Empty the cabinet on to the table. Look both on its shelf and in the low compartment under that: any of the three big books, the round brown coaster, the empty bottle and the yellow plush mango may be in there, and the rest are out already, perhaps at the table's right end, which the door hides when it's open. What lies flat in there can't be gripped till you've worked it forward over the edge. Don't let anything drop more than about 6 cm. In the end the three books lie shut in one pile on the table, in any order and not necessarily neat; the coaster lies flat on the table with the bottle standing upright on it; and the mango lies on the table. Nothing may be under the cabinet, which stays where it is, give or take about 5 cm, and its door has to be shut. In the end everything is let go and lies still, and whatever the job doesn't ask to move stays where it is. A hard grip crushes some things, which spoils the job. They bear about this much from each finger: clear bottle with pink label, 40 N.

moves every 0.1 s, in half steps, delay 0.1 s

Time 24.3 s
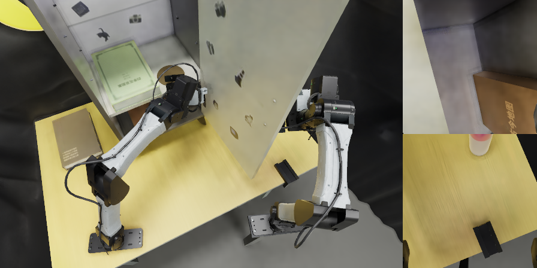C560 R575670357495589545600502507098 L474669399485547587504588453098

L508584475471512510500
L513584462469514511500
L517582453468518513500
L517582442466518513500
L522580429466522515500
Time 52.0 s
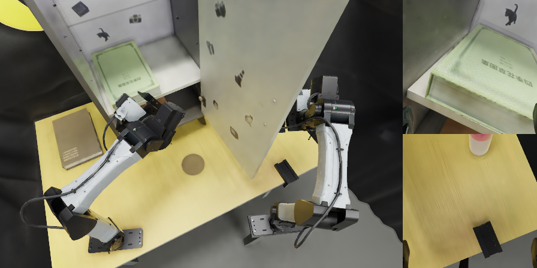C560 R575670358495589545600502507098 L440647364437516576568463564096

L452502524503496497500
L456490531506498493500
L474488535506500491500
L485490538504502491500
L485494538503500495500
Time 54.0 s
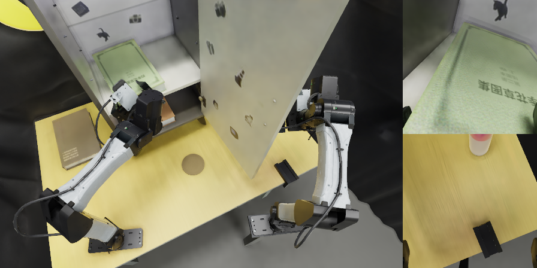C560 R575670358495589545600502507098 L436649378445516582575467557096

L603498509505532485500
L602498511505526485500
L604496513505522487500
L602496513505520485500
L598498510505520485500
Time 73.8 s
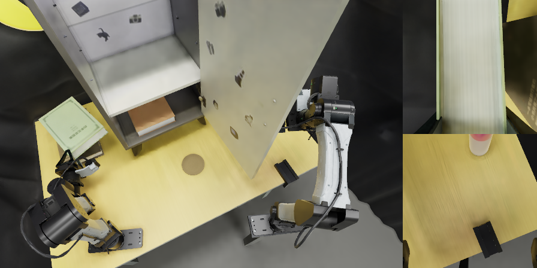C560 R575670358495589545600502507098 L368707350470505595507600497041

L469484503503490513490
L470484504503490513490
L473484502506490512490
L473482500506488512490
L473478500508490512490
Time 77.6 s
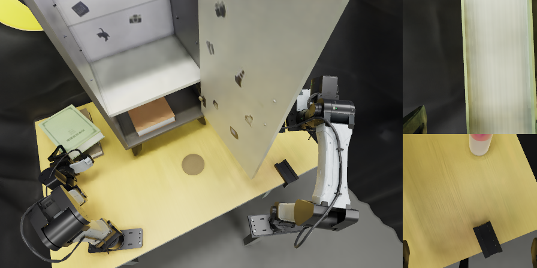C560 R575670358495589545600502506098 L360711354462523590506597478075

L549612454433506462500
L559610429439506462500
L560614427447506461500
L560604423453504463500
L557596419456502461500
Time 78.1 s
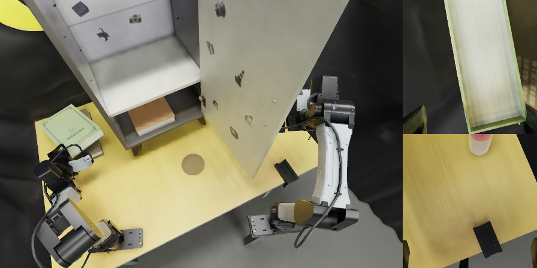C560 R575670358495589545600502506098 L362710352464537586508593463075

L553546422462502467500
L551510430468502468500
L550544444463504463500
L549596454459506456500
L550650460452506448500
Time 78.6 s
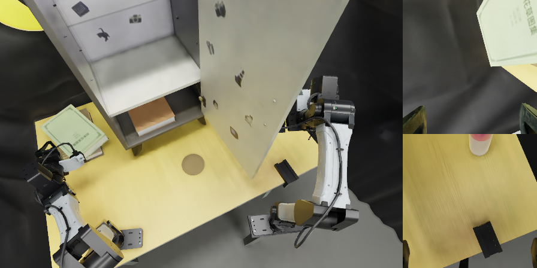C560 R575670358495589545600502506098 L362690346459528587500595469075

L548660462452504448500
L545648463456504451500
L545642463457504453500
L543634465459504456500
L541614466466502461500
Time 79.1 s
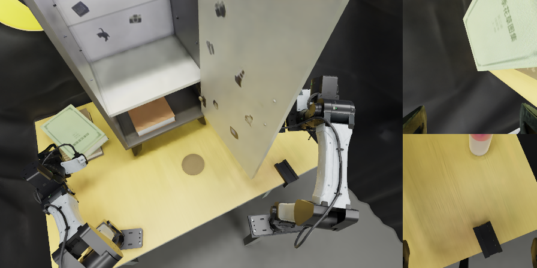C560 R575670358495589545600502506098 L363697345463537585506592462075

L534588469472502469500
L529566474477500474500
L523550479480500479500
L520540484484500482500
L518532486487500485500
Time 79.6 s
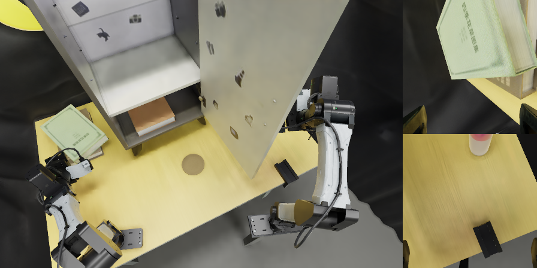C560 R575670358495589545600502506098 L366706343467548581515588454075

L512524491490500490500
L510514494494500492500
L505508497
hold
hold
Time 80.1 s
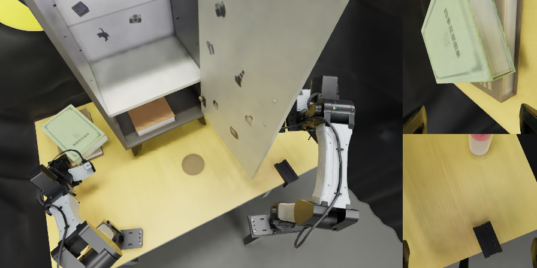C560 R575670358495589545600502506098 L368710341470554579520584449075

L500494502
L498494502
L498494502
L498494502
L497494503
L498494502
L498494502
L523488517505494507500
L548480531508488510500
L545482529508488510500
L542492516508476510500
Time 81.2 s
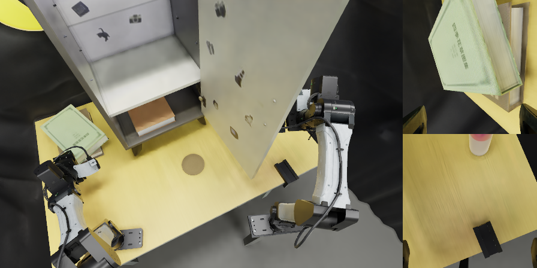C560 R575670358495589545600502506098 L375707345471551581516586451075

L535500508508468510500
L554496506514468511494
L553486500520464513494
L545482492522464511494
L544482487524466512500
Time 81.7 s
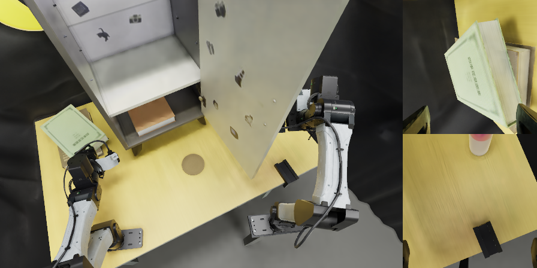C560 R575670358495589545600502506098 L391705350464543583512590458069

L518488484519468508500
L521488478521472509500
L530484476523474507500
L528488478519480506500
L530484474521480505495
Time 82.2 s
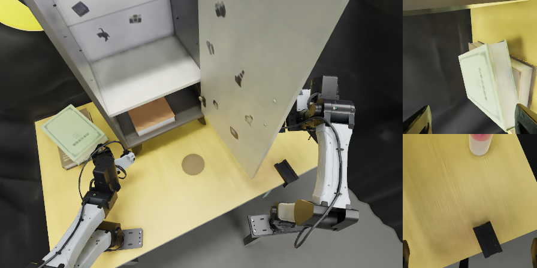C560 R575670358495589545600502506098 L405702350458533585509594468067

L530482468523478505495
L529488472521482505500
L534486479520484502500
L534484485520482502500
L550478489520488501500
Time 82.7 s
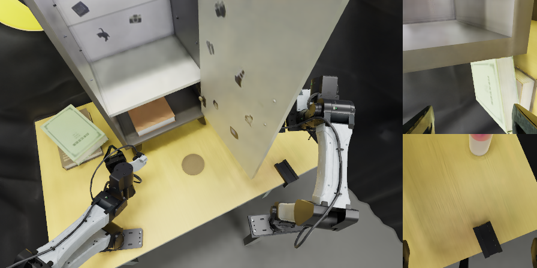C560 R575670358495589545600502506098 L416699347457522587507597478063

L554472508518490500500
L548462525517488498500
L545458535515488495500
L535466528513490495500
L516476528511486496500
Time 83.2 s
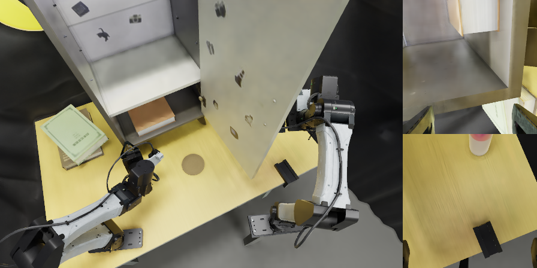C560 R575670358495589545600502506098 L430697351458518589503598482063

L504484530509484498500
L499486531507484497500
L496486528507486497500
L489486522509484498500
L490490518507486497500
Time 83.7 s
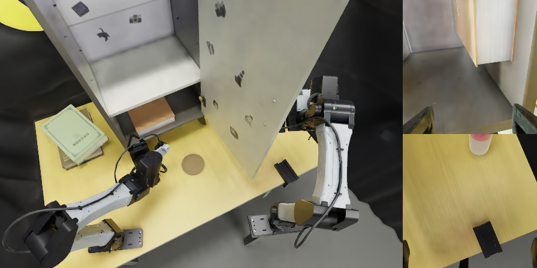C560 R575670358495589545600502506098 L434695358455517588505599483063

L490492516506486499500
L490490516506488499500
L490492516506486499500
L489492512504488499500
L488492508504488499500
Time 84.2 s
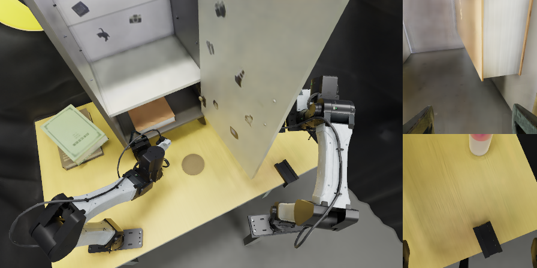C560 R575670358495589545600502506098 L435694362453516586506599484063

L485494501504490499500
L484498498504490501500
L484500496502490502500
L484500496502490502500
L486500497502492502500
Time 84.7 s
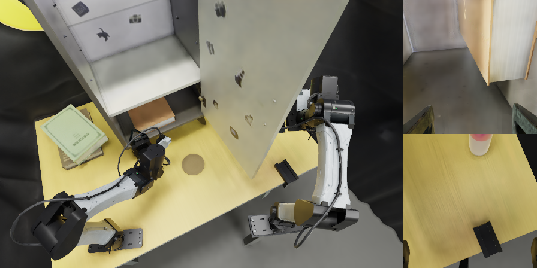C560 R575670358495589545600502506098 L434694362451515586507599486063

L492500498
L496500499
hold
hold
hold
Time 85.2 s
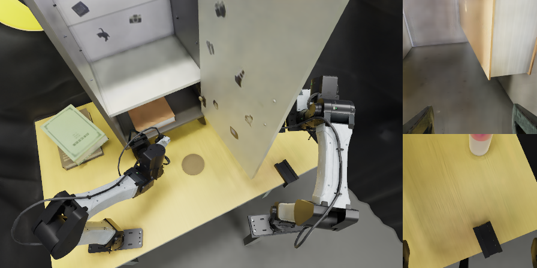C560 R575670358495589545600502506098 L433694362448515584506599487063

hold
hold
L487504513
L476506525500504500500
L469506544
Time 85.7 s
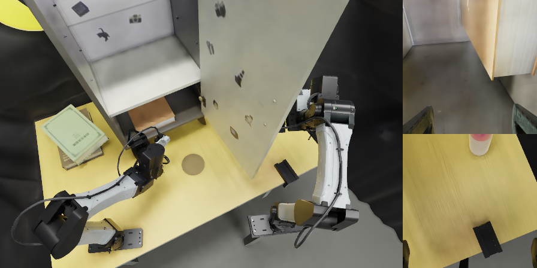C560 R575670358495589545600502506098 L431693363447514584507599488063

L477508554498508502500
L507510551497510503500
L531504544498512502500
L558492536500512500500
L569488530502512498500
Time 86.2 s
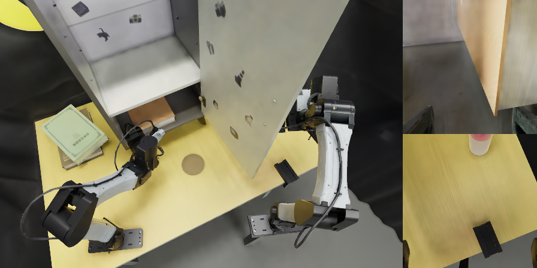C560 R575670358495589545600502506098 L427696371445515582506599486063

L580490528502514498500
L593492531503520495500
L597490532504522493500
L599490533502522490500
L608490539503526488500
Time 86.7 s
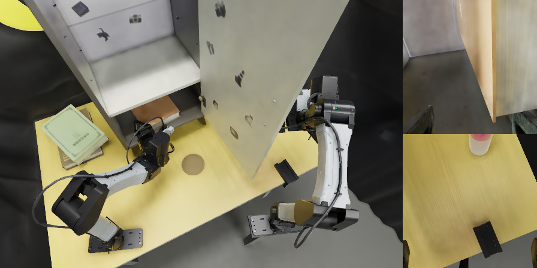C560 R575670358495589545600502506098 L435696373443513581500599484062

L615490543506530483500
L616488547509530479500
L616486549510530476500
L614486550510530476500
L610484548510530476500
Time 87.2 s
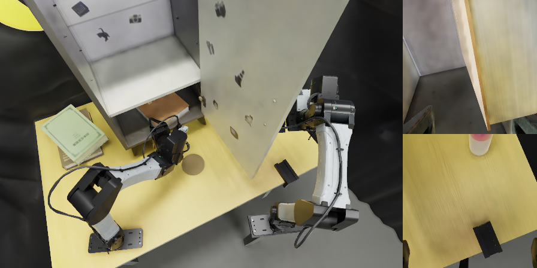C560 R575670358495589545600502506098 L450697377447513584496598482062

L599486541507526479500
L592486535506522481500
L570488526506518483500
L553492518505516485500
L542494503505514487500
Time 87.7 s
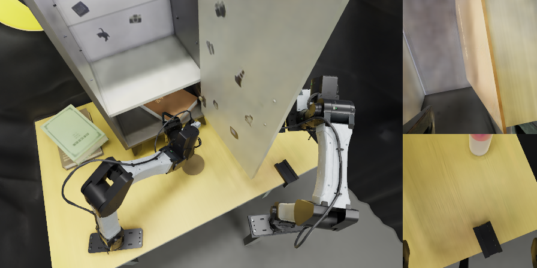C560 R575670358495589545600502506098 L461696382453514587499599484062

L545496492503510486500
L563492475505512485500
L581488461507514487500
L571492467507514489500
L556494478509514490500
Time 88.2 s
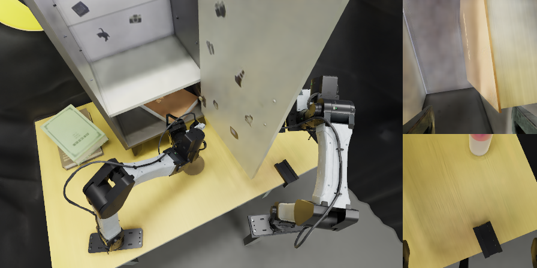C560 R575670358495589545600502506098 L467694379455513588502599487062

L542496487512514491500
L529506488515514495500
L520520484514514501500
L514534483510512509500
L511528486508512508500
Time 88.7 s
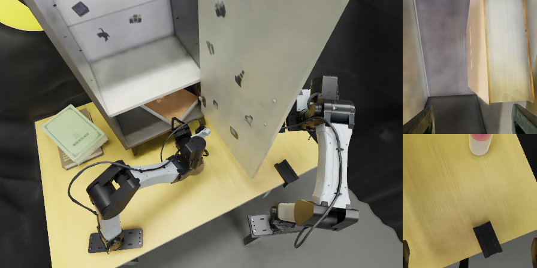C560 R575670358495589545600502506098 L472695376460507591505600495062

L511522486506512508500
L512510491505510505500
L514510491503510505505
L516516491501510506505
L515524489498510508500
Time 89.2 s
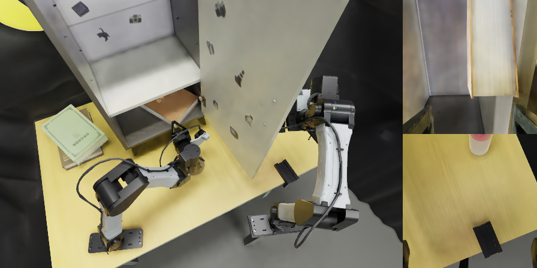C560 R575670358495589545600502506098 L471698374461502592503600499065

L513530489498510510500
L513530489498512510500
L512526491498512508500
L514518493498510508500
L516510493499510506500
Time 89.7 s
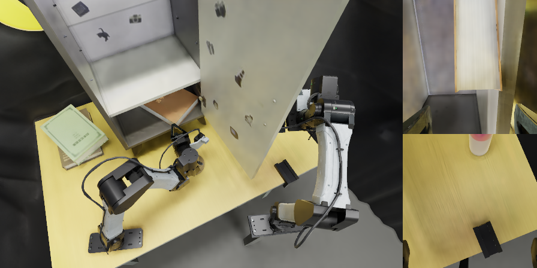C560 R575670358495589545600502506098 L470702373462501592501600500066

L516510493499510506500
L516510493497510505500
L515514495496510507500
L515512497496508507500
L509510498497504505500
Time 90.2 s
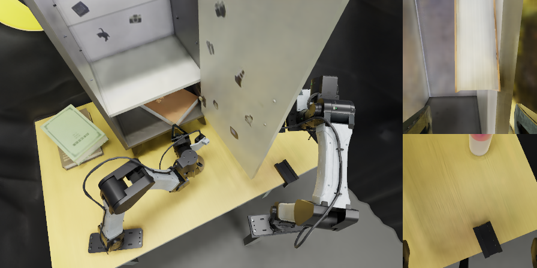C560 R575670358495589545600502506098 L472702373465500594500600500066

L504504499
hold
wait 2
L498500510500502500500
L498498520500504500500
L495498530
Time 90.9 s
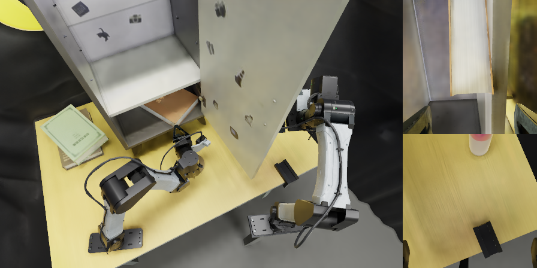C560 R575670358495589545600502506098 L473703373467500594498600499066

L492498535
L491498533500500500495
L494494527500500498495
L497492522500500498493
L497490522503500497495
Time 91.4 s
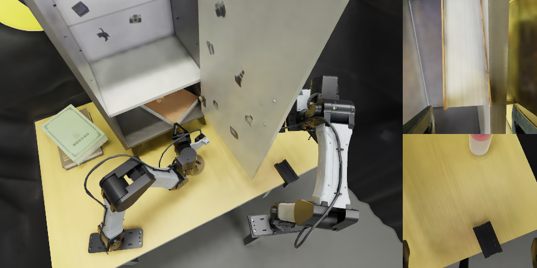C560 R575670358495589545600502506098 L472704376469501595497600498062

L494490527
L491490529
L492488525503498497500
L494486517503496497500
L497486514503496497460
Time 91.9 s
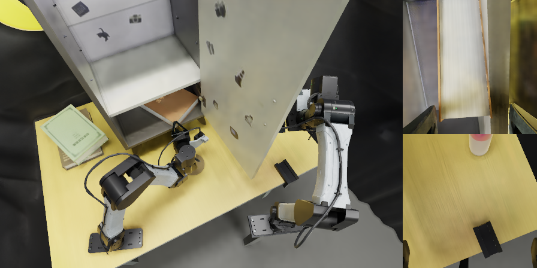C560 R575670358495589545600502506098 L471704379470501595497600497058

L497488512503496497460
L496494509500498498477
L494496509500498500478
L496496509500498500478
L496496509500498500478
L496496509
L496496509
L494496507
L494496507500496498490
L494496499
L496494489
L494494474502496498490
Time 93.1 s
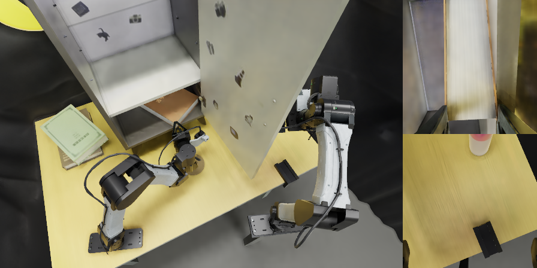C560 R575670358495589545600502506098 L472703379469501595498600499040

L491496457
L486496444502494498490
L483496430502492498490
L500500500500500500490
L500500500
L503500507
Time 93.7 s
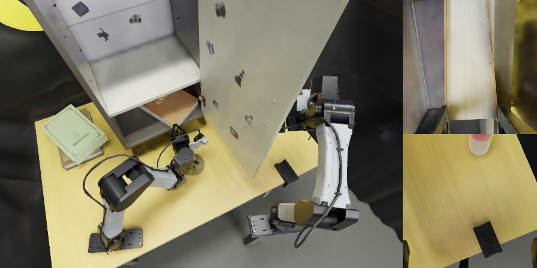C560 R575670358495589545600502506098 L472703376470500596498600499040

L504500501
hold
L502498492
L500496482
L497494467
L493494451500498498490
L490494436
L490494426
L492496437
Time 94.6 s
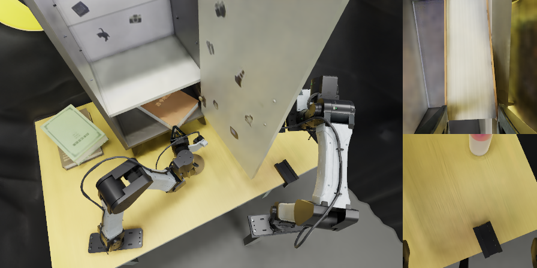C560 R575670358495589545600502506098 L471703373472501596498600499040

L493496451500496500490
L493496468
L492496472
L494496474500496500528
L494496474500496500528
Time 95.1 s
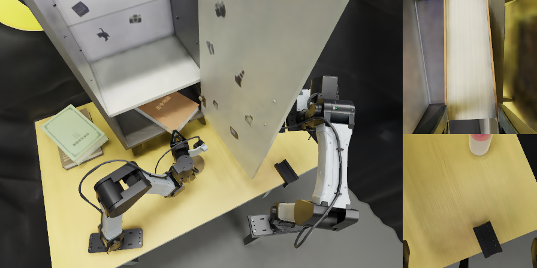C560 R575670358495589545600502506098 L471703369472501596498600499042

L492494492500496500522
L488488516500494498500
L485484538500494498500
L486480552503494497500
L486482554505494495500
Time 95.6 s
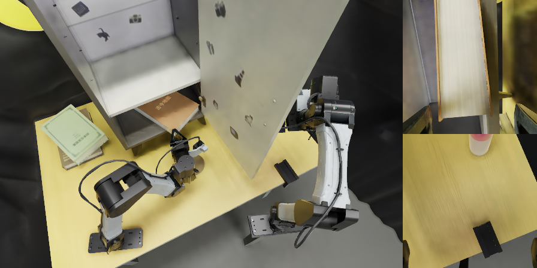C560 R575670358495589545600502506098 L470704370469502595496600497066

L492490545503498495500
L498500528
L501502515
L504502509503502497464
L505500507503502497464
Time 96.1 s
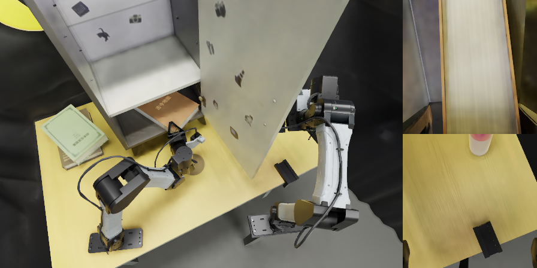C560 R575670358495589545600502506098 L468702376467501594497600498051

L505500507503502497480
L503492507503502497491
L503492507503500497491
L503492507503500497491
L503492507
L503492507
L501486504505500497490
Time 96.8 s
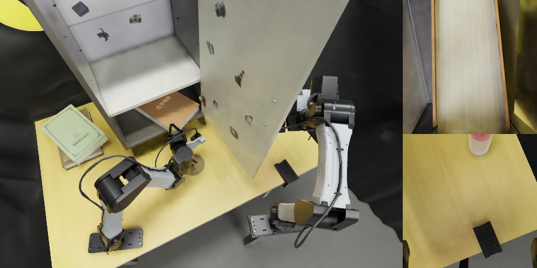C560 R575670358495589545600502506098 L468703376467501594497600497040

L500480502507500497490
L499468496510500500490
L498458489512500501490
L496444481516502502490
L496432472520502502490
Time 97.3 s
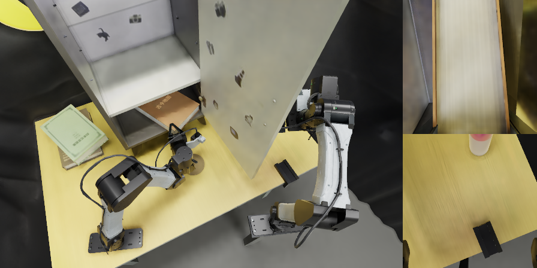C560 R575670358495589545600502506098 L468702377466500594496600499040

L496436472518502500490
L497440479517500498490
L498444481516500493490
L498448481516500491490
L498450481517500489490
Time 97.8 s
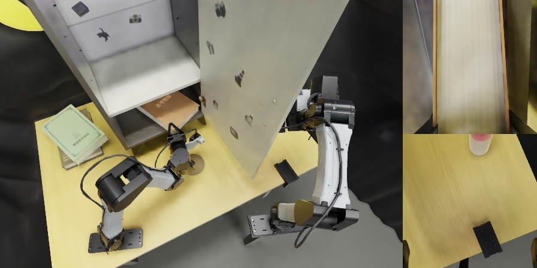C560 R575670358495589545600502506098 L467701376467497594490600500040

L498450481515500487490
L500452484516500485490
L499456487516502485490
L500456492516502485490
L499458496514502483490
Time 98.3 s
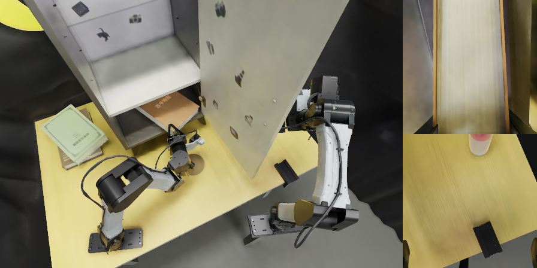C560 R575670358495589545600502506098 L467700374466495594487599500040

L500460498514502483490
L500464500515504481490
L502468500512504482490
L502474502512502482490
L502480502509502486490
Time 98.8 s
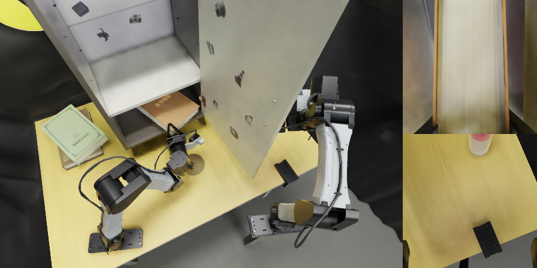C560 R575670358495589545600502506098 L466697373466494594489599502040

L503488503507502489490
L503492503506502493490
L503494505503502495490
L503492503503502497490
L508488475503510495490
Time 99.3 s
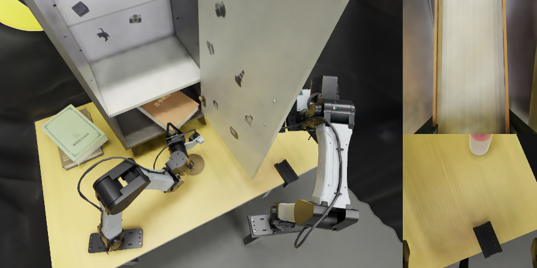C560 R575670358495589545600502506098 L466696373466493594493600505040

L512482445504516493490
L513480425504520493490
L516482413504524491490
L514486413504524491490
L506492419504522493490
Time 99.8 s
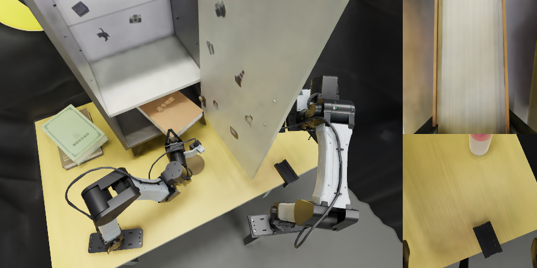C560 R575670358495589545600502506098 L469691361476493597499600507040

L502492418504522493490
L501490416505524489490
L500488418505524487490
L500484418505526485490
L498484418505526485490
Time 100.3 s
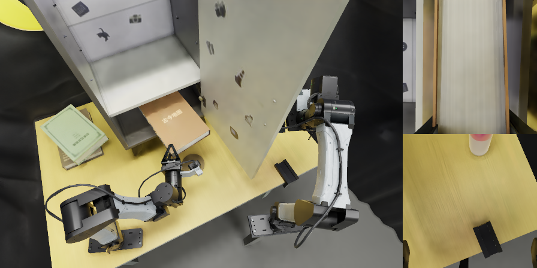C560 R575670358495589545600502506098 L471688344494492600503600508040

L496490427503524486490
L496488425505526485490
L496486425505530487490
L495492439505524489490
L498482438507530489490
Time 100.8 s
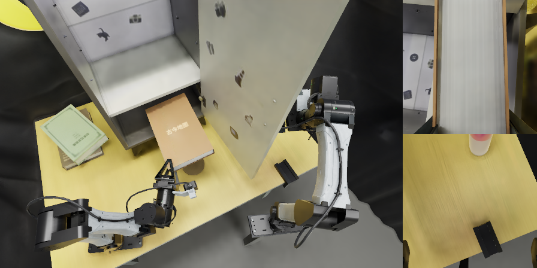C560 R575670358495589545600502506098 L472684328513490599514599509040

L502474435510534490490
L504464429517542489490
L513452427521548488490
L515434434530550486490
L519416437537552484490
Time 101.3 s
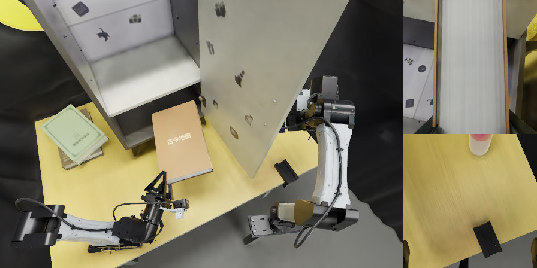C560 R575670358495589545600502506098 L469678316531484594525597508040

L517400442547550482490
L519392445555548482490
L515392450565540486490
L511392451570536489490
L500394455574528490490
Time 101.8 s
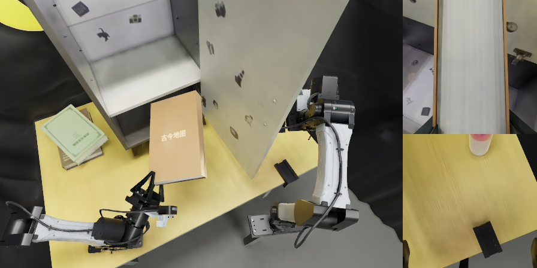C560 R575670358495589545600502506098 L465663311540465584541590518040

L490394455574522488490
L486400452576518493490
L485406447575514495490
L480412442575512496490
L475416439575508496490
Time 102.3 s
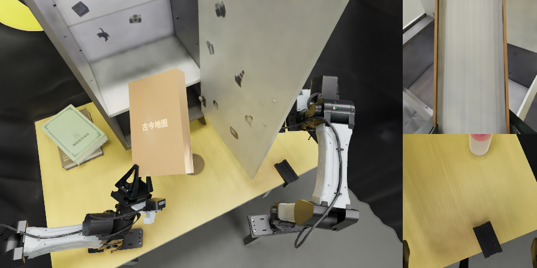C560 R575670358495589545600502506098 L456648312535439571547577543040

L470424436570504498490
L461430436568500497490
L451438438561494493490
L441444444556490490490
L430454457544484485490
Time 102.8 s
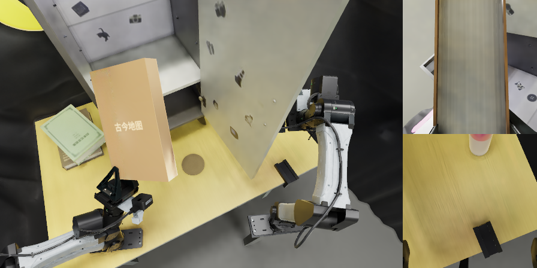C560 R575670358495589545600502506098 L445636306530418549543557569040

L421462470537478482490
L411470484526472477490
L407478493516470473490
L407486503509468471490
L411494515502468472490
